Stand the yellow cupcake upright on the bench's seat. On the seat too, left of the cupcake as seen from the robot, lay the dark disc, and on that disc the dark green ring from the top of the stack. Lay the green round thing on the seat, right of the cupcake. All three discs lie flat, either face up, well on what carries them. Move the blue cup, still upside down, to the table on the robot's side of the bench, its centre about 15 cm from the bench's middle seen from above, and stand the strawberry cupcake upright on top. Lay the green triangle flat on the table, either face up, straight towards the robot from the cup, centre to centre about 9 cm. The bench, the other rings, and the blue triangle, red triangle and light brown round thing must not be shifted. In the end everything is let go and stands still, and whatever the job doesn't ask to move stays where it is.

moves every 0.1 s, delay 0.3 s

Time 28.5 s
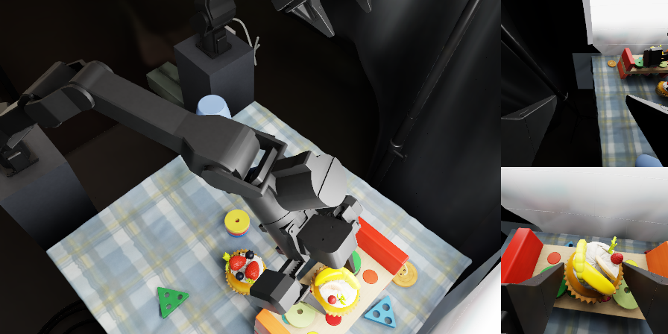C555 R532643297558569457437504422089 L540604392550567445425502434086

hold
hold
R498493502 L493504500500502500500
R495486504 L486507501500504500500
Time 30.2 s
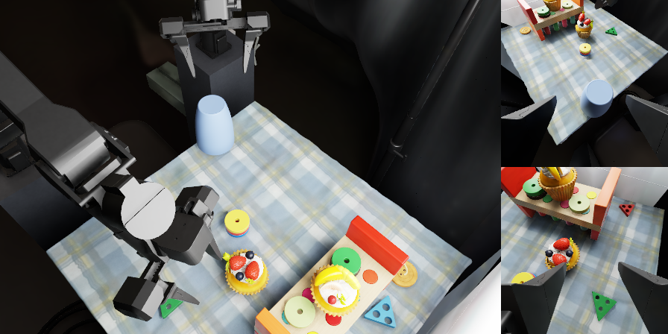C555 R481646301558579480463504407066 L486634393505573431400500493086

R484517499500497502500 L499503499
R496508501
R499503500
hold
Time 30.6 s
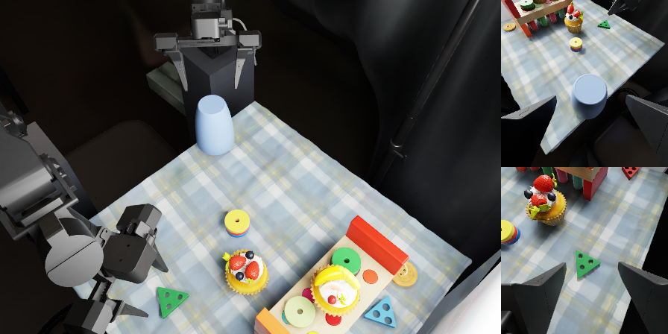C555 R468655301556581486470504405066 L485639392503572431400500496086

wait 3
L500506496
L501513493
L500520490
L499525489500500499500
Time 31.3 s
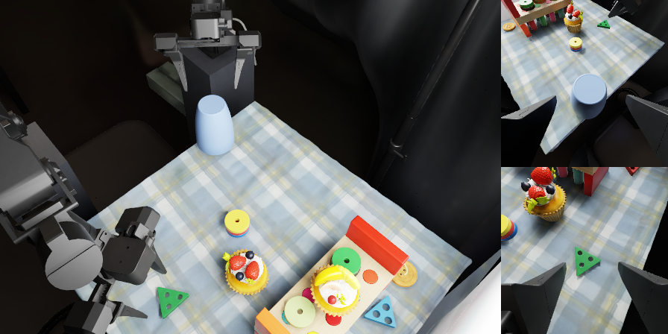C555 R467656301556582486471504404066 L485639392503573431400500496086

L500524490
L501522491
L501516493
L500511495
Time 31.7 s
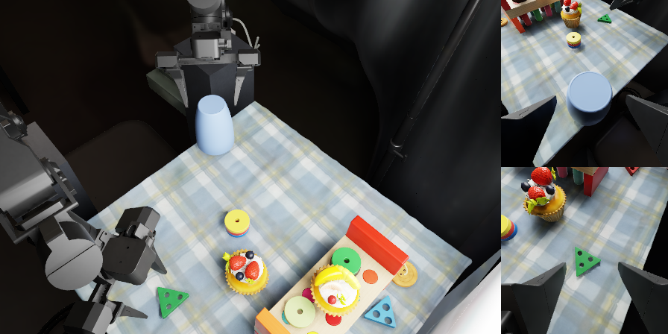C555 R467656301556582486471504404066 L484647388503572431400500497086

L500505498500500500473
L500503499501500500473
L500501499500500500486
L500501500500500500494
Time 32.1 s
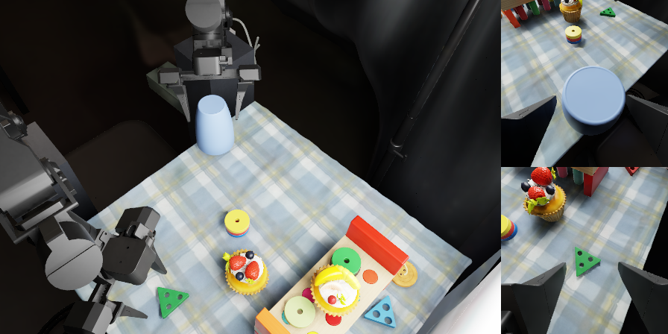C555 R467656301556582486471504404066 L485653386503572431400501496080

L500501501500500500494
L500501501501500500494
L500501501501500500504
hold
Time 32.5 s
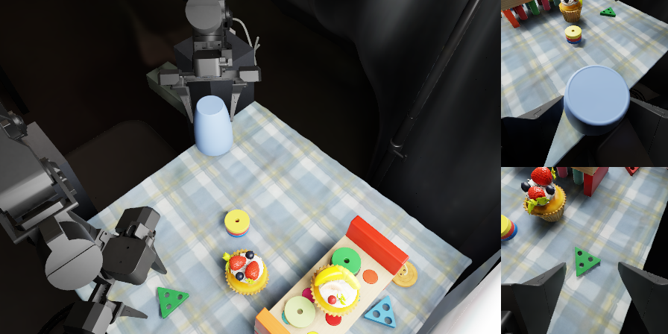C555 R467656301556582486471504404066 L485653385503572431400501496066

hold
hold
hold
hold
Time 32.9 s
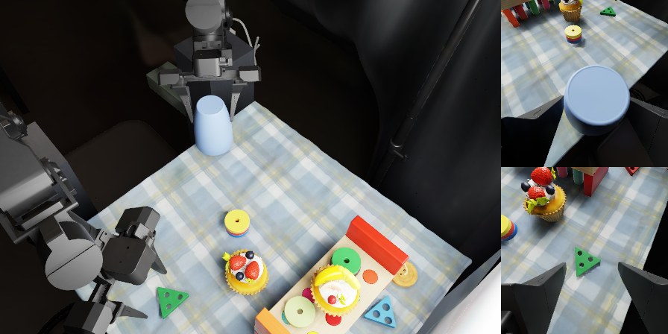C555 R467656301556582486471504404066 L485653385503573431400501496066

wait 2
L500493499
L500486499
L507479489499498500500
L514475479498495500500
L527478463499492500500
L535483451499491500500
L539486444499491500500
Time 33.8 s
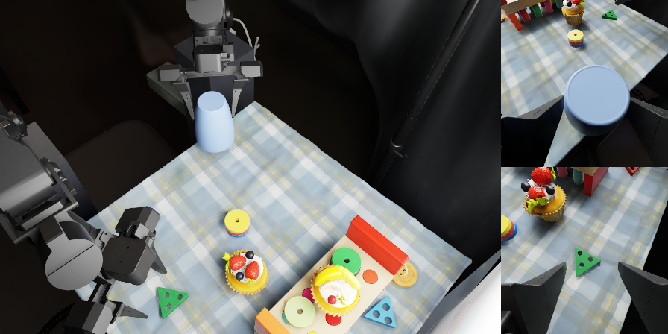C555 R467656301556582486471504404066 L488647382505573432400501493066

L539486443499491500500
L539486444499492500500
L539487444499493500500
L533497452499495500500
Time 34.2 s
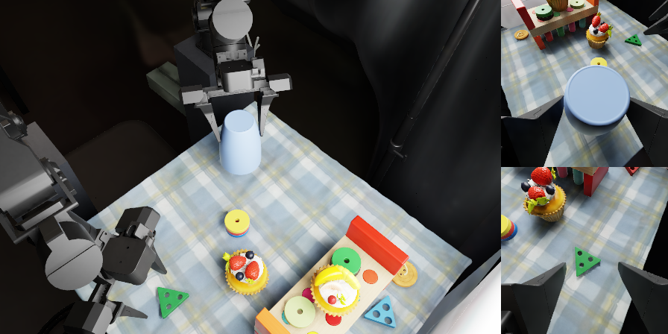C555 R467656301556582486471504404066 L502642362514573433402501481066

L526506459499496500500
L514512474
L507511485
L503505494
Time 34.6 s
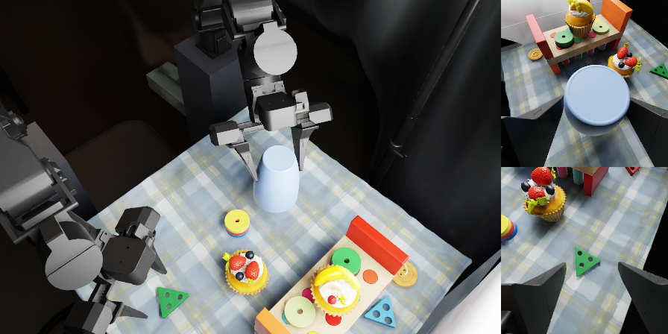C555 R467656301556582486471504404066 L516643343519574435404501473066

L501499497
L500497499
L500497499
L500497499
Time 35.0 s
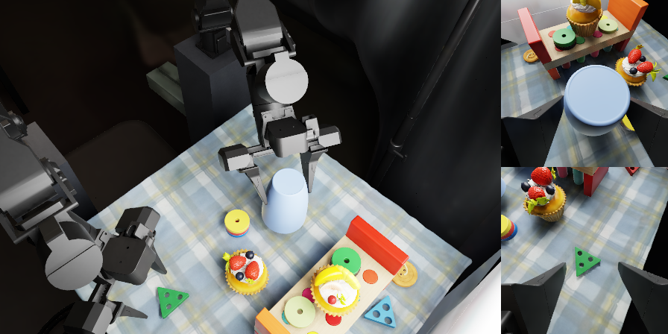C555 R467656301556582486471504404066 L517647339519574435404500473066

L500497499
L500498499
L500498499
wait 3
L500503499
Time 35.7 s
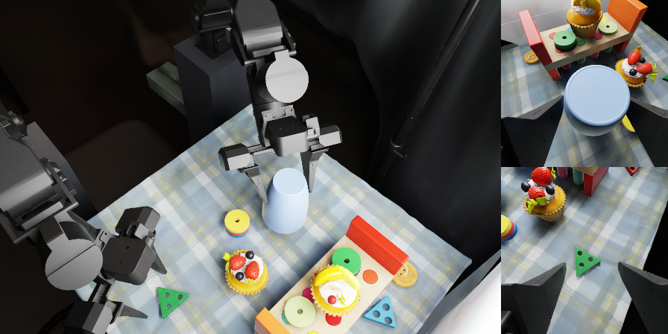C555 R467656301556582486471504404066 L517646339519573435404500473066

L501506497
L503510496
L503514495
L503513495
L501512496
L501508497
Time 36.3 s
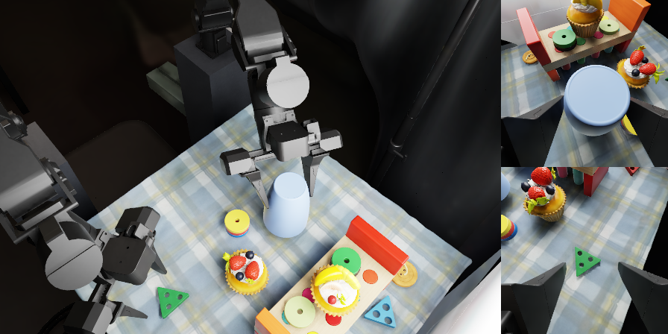C555 R467656301556582486471504404066 L518649338519573434404500472066

L501506498
L500504499499500500520
L500502499499500500520
L500502500500500500513
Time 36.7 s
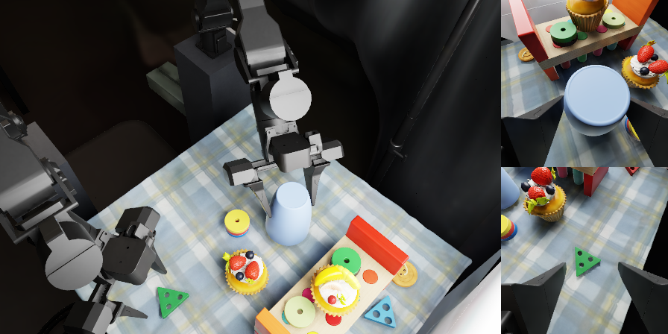C555 R467656301556582486471504404066 L519653336519573435404500472066

hold
hold
hold
R502504500
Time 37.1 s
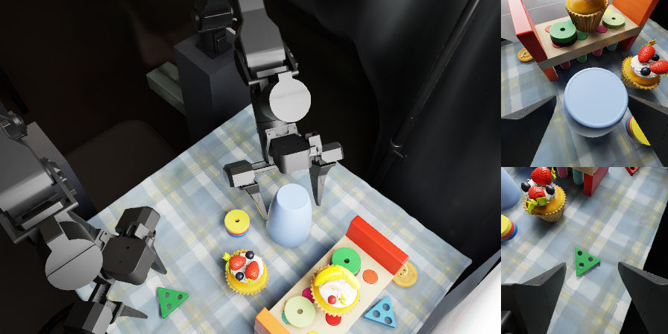C555 R467656301556582486471504404066 L519653336520572434404500472086

R504510500501499500500
R506515500500497499500
R508517499500496499500
R507517499
R506516498
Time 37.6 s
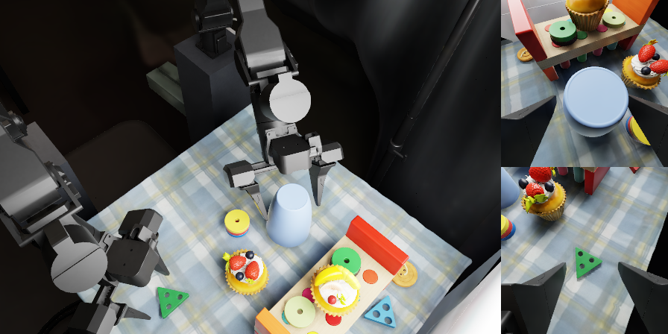C555 R469659301556582487472505404066 L519653336520572434404500472086

R504511498
R502508499
R501504500500500500469
R501502500500500500469
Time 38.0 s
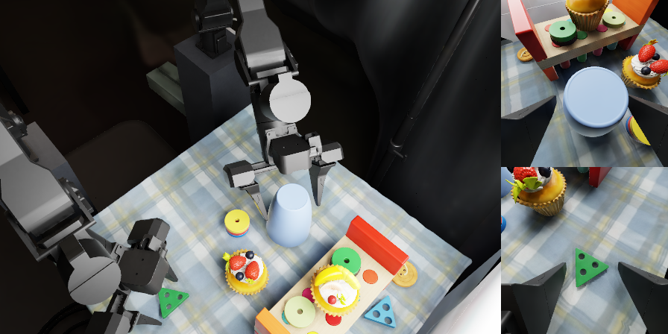C555 R471665301557581489474505403066 L519653336520572434404500472086

R500501500500500501481
R500501499500500500495
R500500499500500500494
R500500500500500500494
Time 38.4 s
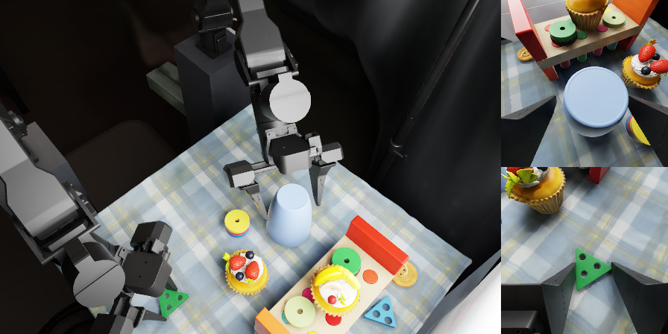C555 R471666301557581489475505403041 L519653336520572434404500472086

R500500500500500500504
hold
L499494503
L499487505
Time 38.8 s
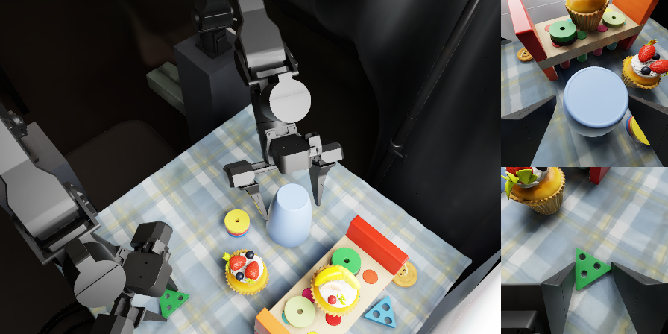C555 R471666301557581489475505403041 L519653336520572434404500472086

R500493500 L500473514500499500500
R500485501 L501461521500498500500
R509471513 L508454533499495499500
R516462526499502500500 L515452541498493499500
R527463543500503499500 L521454547498491499500
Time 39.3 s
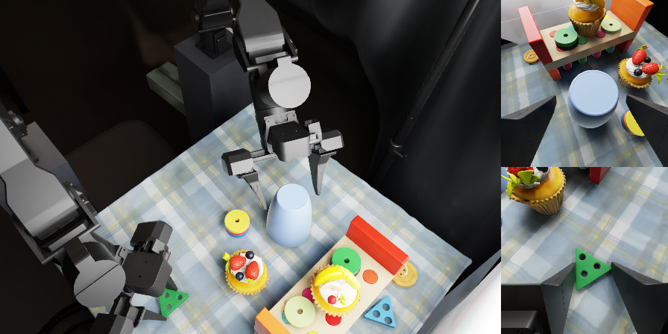C555 R471664301557582489475505403041 L518644341520573434404500471086

R532469552500504499500 L523457549498490499500
R537480558501504499500 L523461551498488498500
R538488560501504499500 L524463551498487498500
R539501559501504499500 L525466553498486498500
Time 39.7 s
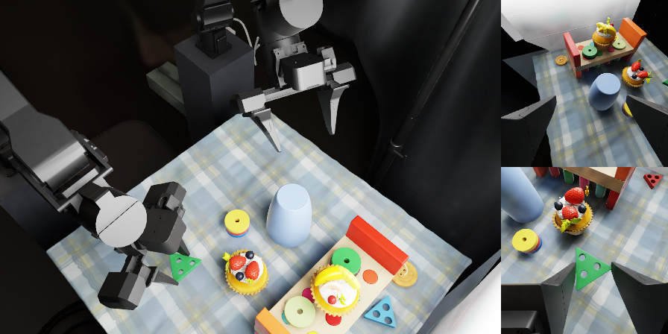C555 R479652313556582487472504404041 L524627355527571435407501463086

R538510559500504499500 L526468554498486499500
R533518550500504499500 L523474548498487499500
R528520540500504499500 L519480541499489498500
R519518523 L512488527499492499500
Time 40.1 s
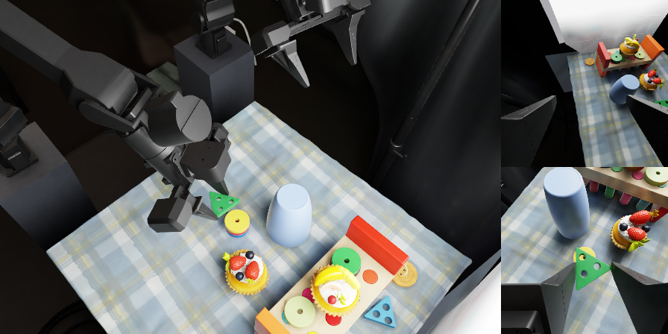C555 R495650340556582484467504406041 L535610379542567440417502444086

R512513512 L508492517499495499500
R505506502 L503496507
R502502501 L501498503
hold
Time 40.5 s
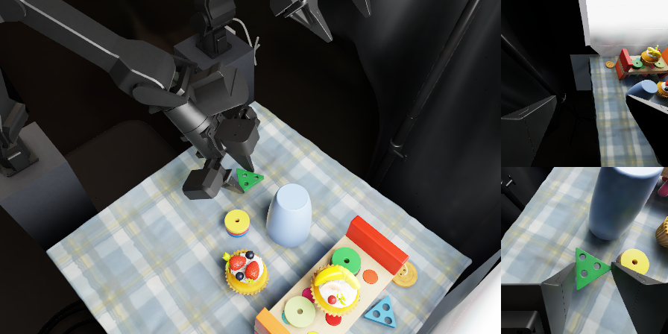C555 R502658351555581482463504407041 L540604391550566444425502434086

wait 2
R502504499
R503509498
R505513497
R505516498
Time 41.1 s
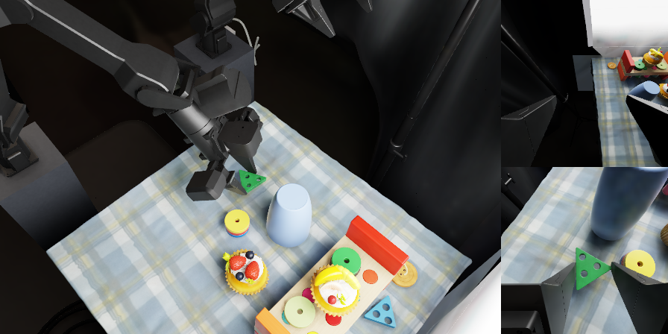C555 R503658352555581482464504407041 L541603392551566444425502434086

R504514498
R503511498
R502507499500500500518
R501504499500500500518
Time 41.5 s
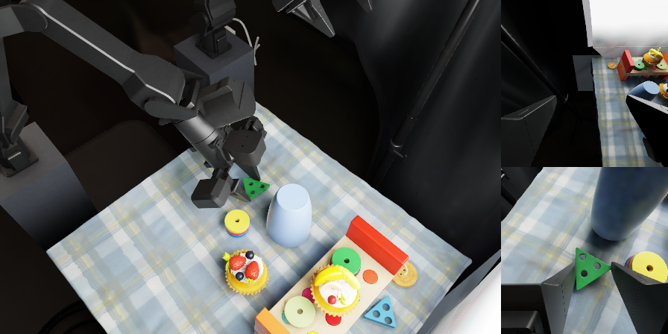C555 R505664351555581481463504407041 L541603392551565444425502434086

R500501500500500500512
hold
hold
hold
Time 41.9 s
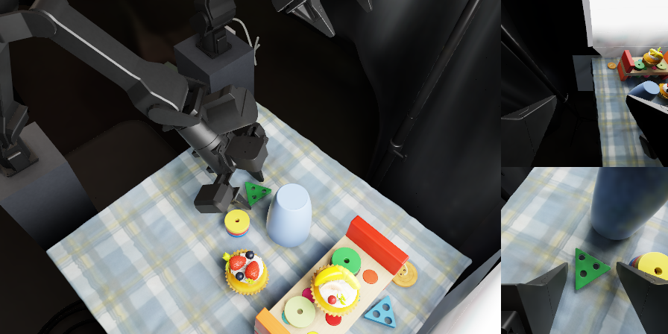C555 R506666350555581481463504407059 L541603392551565444425502434086

hold
R498494501
R496489501
R491473502
R487461503
R487459496500500499511
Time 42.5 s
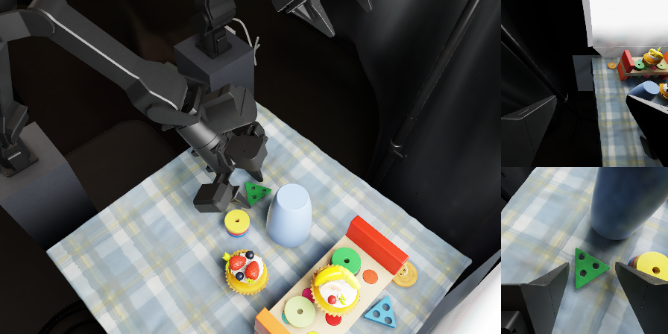C555 R505664350555581481463504407058 L541603392551565444425502434086

R487463488499501498511
R488474467498501496521
R490482451497501494514
R490488439497501493510
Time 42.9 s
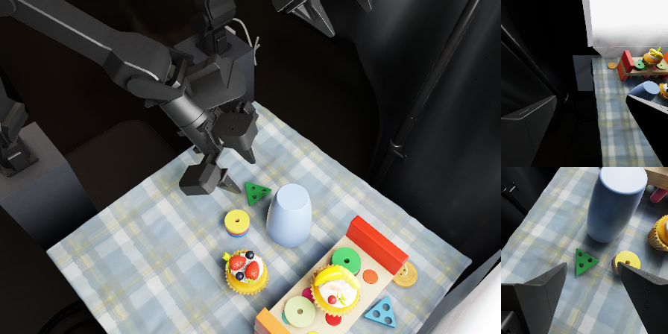C555 R500649349556580481463504407071 L541603392551565444425502434086

R490489437496501493500
R492493445496500494500
R495496453497500495500
R499502471499500497500
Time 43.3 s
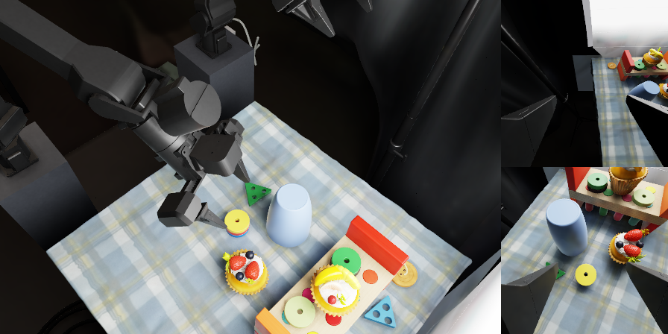C555 R496643327563574477461505408086 L541603392551565444425502434086

R502505483
R502505494
R501502498
hold
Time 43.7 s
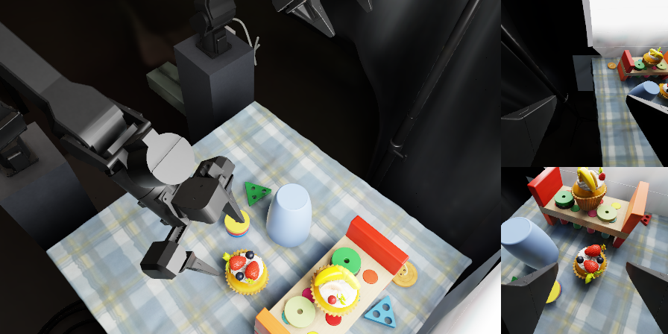C555 R495643313566571475461504408086 L541603392551565444425502434086

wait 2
R503507499
R506514498
R509523497
R511528497
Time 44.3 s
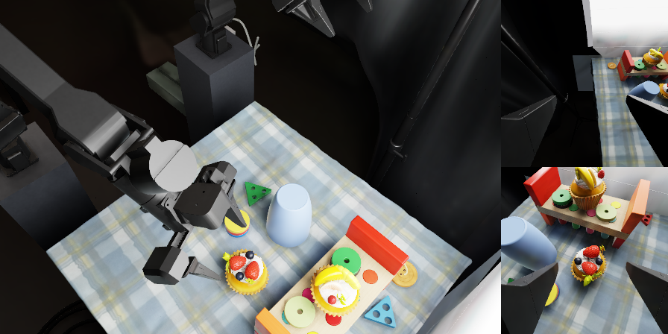C555 R496644312567570475461505408086 L541603392551565444425502434086

R511528496499500500500
R510525496
R507518497
R504512497
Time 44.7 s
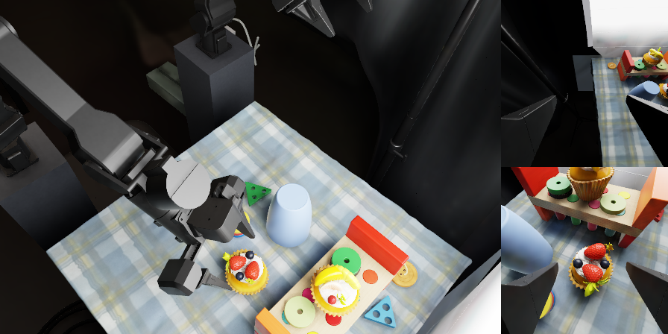C555 R500654311567570476462504408086 L541603392551565444425502434086

R502506498500500500468
R502503499500500500468
R501501500500500500481
R500500499500500500495
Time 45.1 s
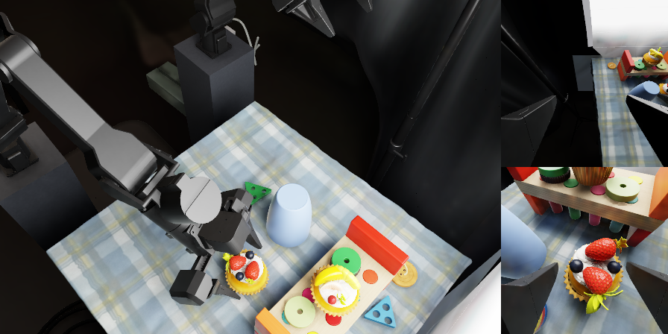C555 R502660311567570476462504408073 L541603392551565444425502434086

R499501499500500500495
R500500500500500500495
R500492500500500500505
R500483501
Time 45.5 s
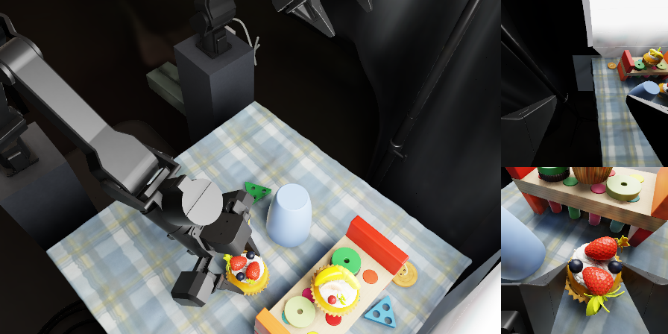C555 R502660311567570476462504408059 L541603392551565444425502434086

R504463509
R508448517500498500500
R513438528500496499500
R516437535500495499500
